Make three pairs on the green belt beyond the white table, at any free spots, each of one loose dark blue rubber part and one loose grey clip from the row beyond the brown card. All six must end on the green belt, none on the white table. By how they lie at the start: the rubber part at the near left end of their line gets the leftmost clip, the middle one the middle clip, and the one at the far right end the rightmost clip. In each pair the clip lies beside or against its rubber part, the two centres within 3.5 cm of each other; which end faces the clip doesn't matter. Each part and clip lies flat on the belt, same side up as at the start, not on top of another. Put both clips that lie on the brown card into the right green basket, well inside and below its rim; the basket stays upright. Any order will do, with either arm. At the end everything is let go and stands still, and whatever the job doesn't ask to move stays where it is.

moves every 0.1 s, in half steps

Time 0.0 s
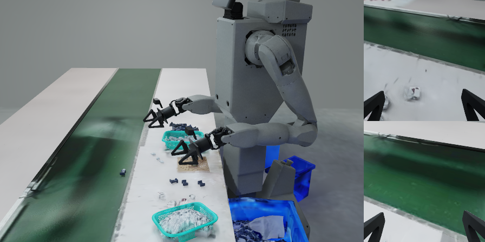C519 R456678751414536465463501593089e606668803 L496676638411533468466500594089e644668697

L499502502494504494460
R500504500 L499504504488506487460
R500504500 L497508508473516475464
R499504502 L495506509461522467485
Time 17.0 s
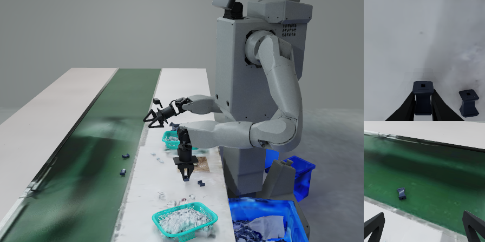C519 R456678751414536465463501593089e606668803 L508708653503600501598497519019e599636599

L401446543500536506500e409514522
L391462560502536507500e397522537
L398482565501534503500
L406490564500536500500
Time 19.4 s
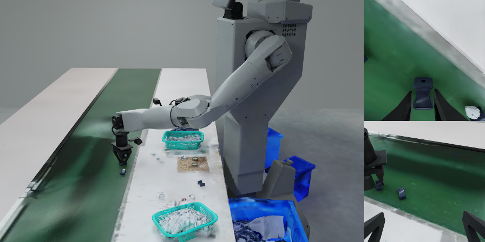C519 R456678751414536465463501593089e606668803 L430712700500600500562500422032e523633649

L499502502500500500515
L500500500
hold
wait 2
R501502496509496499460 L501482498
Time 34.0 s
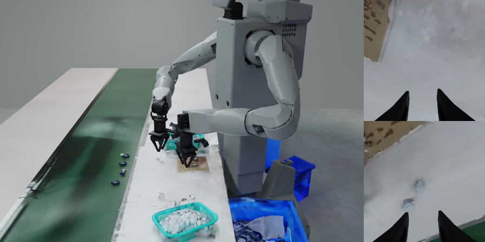C519 R476697706500600499451499413034e485634814 L510694659499600507542507409032e594620590

R502538505e498498499 L606504502503506499500e585478484
R504528501e494492500 L577506505
R497516501 L552506504501504498500
R489498496 L519502501
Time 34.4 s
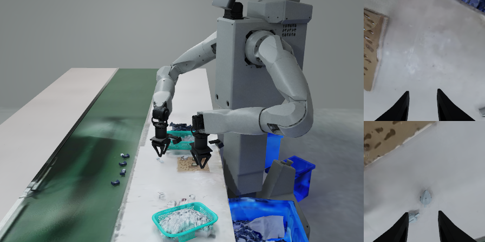C519 R478704708501600501451501413034e486635814 L524695660501600508539506408032e605617588

R494496498
hold
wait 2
R498514499499510502500
R496532499499520502500
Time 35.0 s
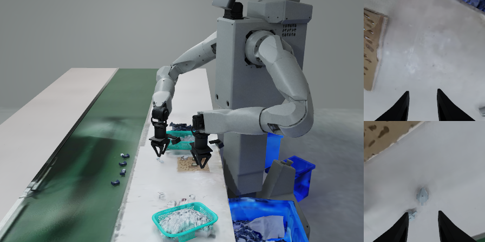C519 R476704707499600500447499415034e486635814 L524695660500600507539507408032e605617588

R498542499500514500500
R508548503
R508536501
R504524499
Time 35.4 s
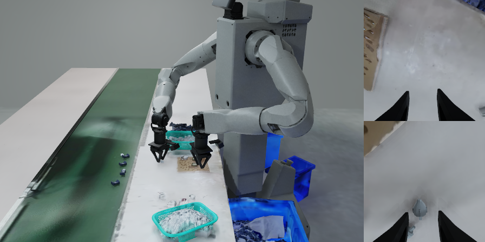C519 R476711707500600500443500418034e488638813 L524695660500600507539507408032e605617588

R503514499
R502510501
R502504501500500500474
R504502501500500500474
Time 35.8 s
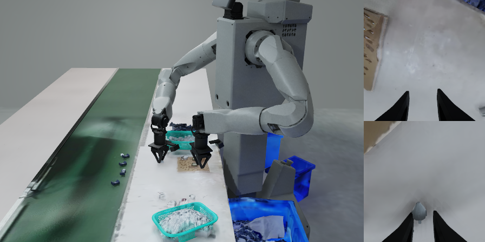C519 R476712707500600500443500418017e488638813 L524695660500600507539507408032e605617588

R502500501500500500486
hold
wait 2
R502502501501500498505
R502482501
